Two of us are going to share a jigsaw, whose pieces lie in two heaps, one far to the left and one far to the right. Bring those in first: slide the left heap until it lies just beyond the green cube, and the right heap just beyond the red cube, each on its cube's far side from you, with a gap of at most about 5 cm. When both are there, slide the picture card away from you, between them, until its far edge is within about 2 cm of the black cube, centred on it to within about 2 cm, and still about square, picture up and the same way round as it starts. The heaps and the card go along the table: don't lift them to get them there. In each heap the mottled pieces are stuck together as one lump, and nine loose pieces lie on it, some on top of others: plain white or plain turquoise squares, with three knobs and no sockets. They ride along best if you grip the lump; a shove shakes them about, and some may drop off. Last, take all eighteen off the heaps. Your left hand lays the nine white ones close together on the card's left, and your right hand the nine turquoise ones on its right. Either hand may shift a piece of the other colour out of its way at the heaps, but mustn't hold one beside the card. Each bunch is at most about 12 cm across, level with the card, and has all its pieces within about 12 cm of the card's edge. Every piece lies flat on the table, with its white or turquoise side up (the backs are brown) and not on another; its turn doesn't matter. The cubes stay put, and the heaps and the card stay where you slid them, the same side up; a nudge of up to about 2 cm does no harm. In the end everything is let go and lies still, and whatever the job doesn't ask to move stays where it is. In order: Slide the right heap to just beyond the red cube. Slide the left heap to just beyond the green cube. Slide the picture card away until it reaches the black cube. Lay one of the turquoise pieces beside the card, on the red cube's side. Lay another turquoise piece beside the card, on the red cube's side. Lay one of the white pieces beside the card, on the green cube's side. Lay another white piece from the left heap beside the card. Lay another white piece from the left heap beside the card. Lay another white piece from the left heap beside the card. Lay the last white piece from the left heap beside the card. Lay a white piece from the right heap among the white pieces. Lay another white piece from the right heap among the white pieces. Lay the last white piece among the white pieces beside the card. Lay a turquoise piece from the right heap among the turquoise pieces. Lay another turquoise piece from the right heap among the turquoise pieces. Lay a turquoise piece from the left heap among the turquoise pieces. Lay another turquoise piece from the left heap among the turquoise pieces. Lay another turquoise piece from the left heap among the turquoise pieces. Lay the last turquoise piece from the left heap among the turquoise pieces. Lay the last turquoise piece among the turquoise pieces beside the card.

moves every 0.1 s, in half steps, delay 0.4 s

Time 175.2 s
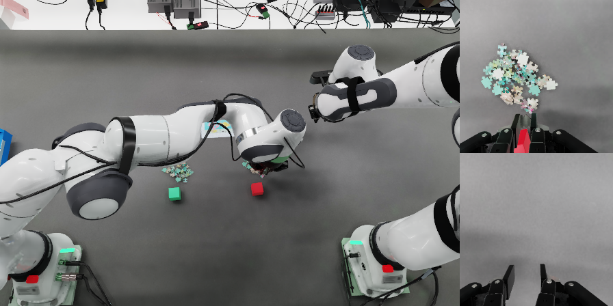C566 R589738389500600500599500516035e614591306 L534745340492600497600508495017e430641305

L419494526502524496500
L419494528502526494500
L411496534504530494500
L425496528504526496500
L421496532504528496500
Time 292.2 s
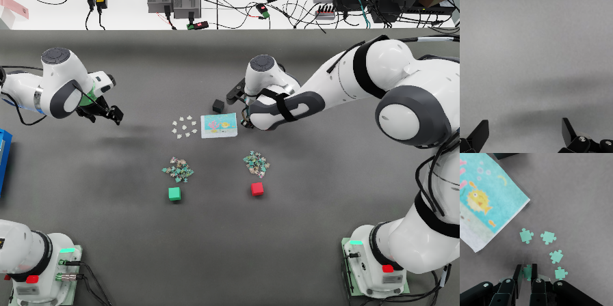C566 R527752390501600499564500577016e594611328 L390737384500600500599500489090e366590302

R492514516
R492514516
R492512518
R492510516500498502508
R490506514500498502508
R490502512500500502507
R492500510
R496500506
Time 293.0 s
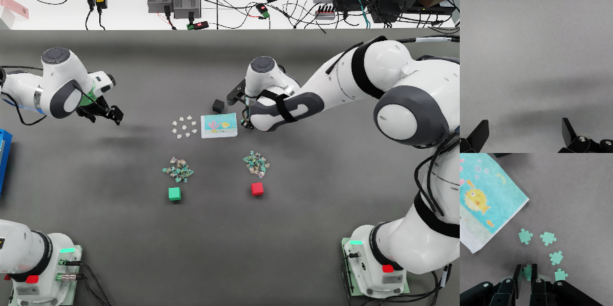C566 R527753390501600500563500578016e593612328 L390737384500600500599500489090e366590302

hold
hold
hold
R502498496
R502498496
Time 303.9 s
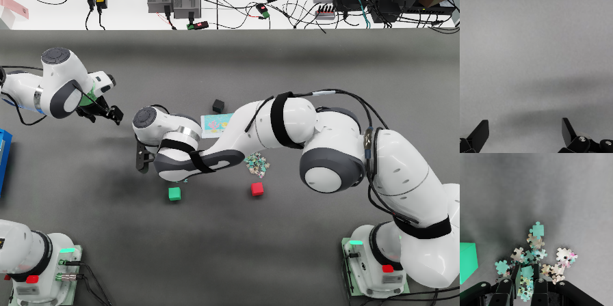C566 R457753341510599494488507599020e558641316 L390737384500600500599500489090e366590302

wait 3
R500494500
R500488500
R502488500
R502488500
R502490500
R502492500
R502492500
R502492500
R502494500
hold
hold
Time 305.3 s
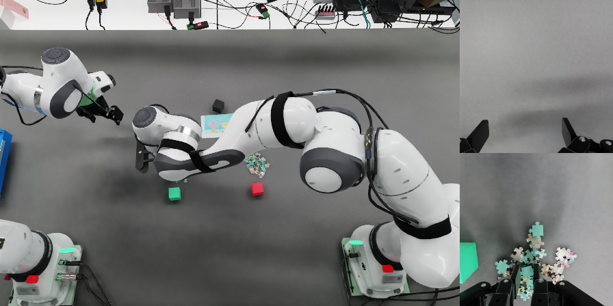C566 R456752342510599495488507599020e558641316 L390737384500600500599500489090e366590302

hold
hold
hold
hold
R500502496
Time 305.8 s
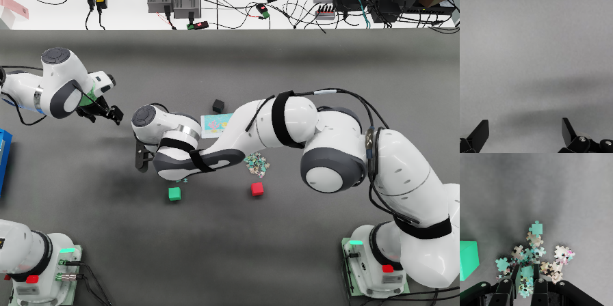C566 R457751342510599495488507599020e558640316 L390737384500600500599500489090e366590302

R500502496
R502502498
R502502498
hold
R502492500
R504482500
R508470502
R512462502
R522456503
R530454503
R526466501
R520478499
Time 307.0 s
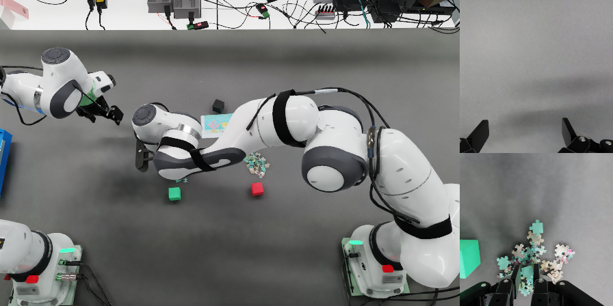C566 R457749342510599495488507599020e559639316 L390737384500600500599500489090e366590302

R512490494
R506498492
R504500494
R500498496
R498496498
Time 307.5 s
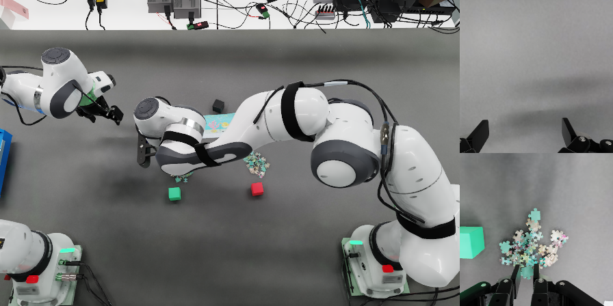C566 R460744343510599495488506599020e561634316 L390737384500600500599500489090e366590302

R498494500
R498496502
hold
hold
R500504502
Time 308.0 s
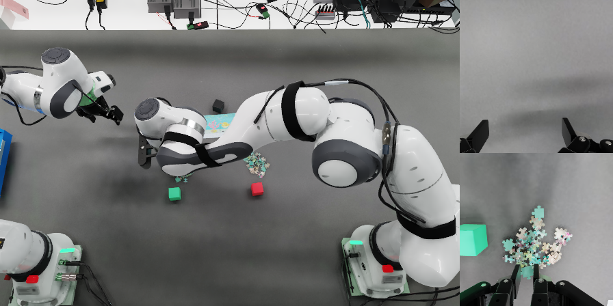C566 R461744342510599494488507599020e562633316 L390737384500600500599500489090e366590302

R500504502
hold
hold
hold
hold
hold
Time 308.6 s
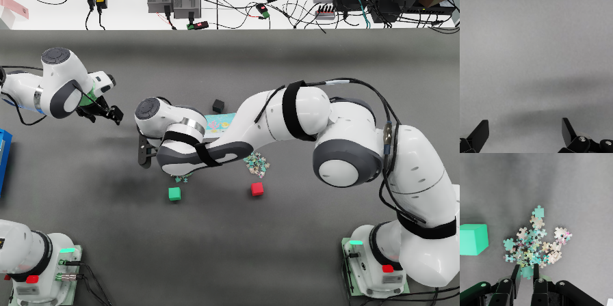C566 R461744342510599494488507599020e562632316 L390737384500600500599500489090e366590302

hold
R524500517
R549500531
R563500538
R579498544
R585496544502500502500
R589496542
R571496528
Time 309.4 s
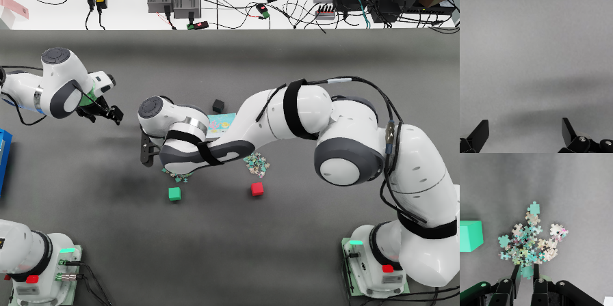C566 R463744345510599495488506599020e563631317 L390737384500600500599500489090e366590302

R571494528502498504500
R571496530
R579496536502498506500
R565496530
R567496532502498504500
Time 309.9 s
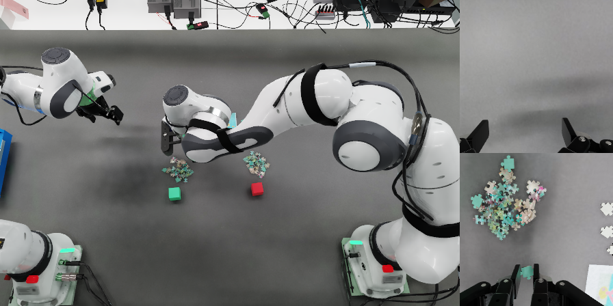C566 R478745355508600495489506599020e573622321 L390737384500600500599500489090e366590302

R569494532504498504500
R573496536504498504500
R559494528
R561494530502498504500
R563494532504496506500
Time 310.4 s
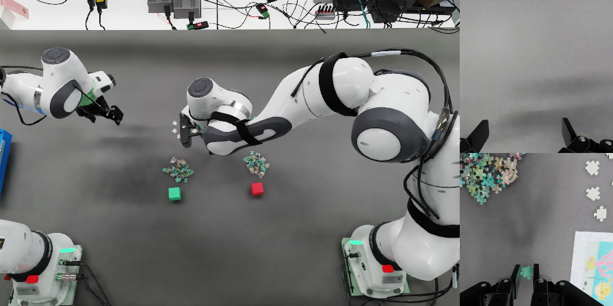C566 R490746362506600496488504599020e580617323 L390737384500600500599500489090e366590302

R571496538504496506500
R557494530
R561494532
R561494534502498504500
R567496538
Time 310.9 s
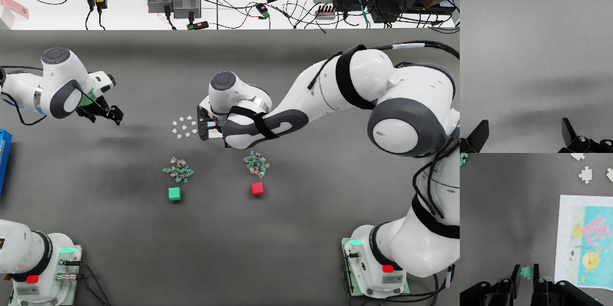C566 R505747370503600498488502599020e588612324 L390737384500600500599500489090e366590302

R551496529
R555496531
R555498533
R563500538
R549498531
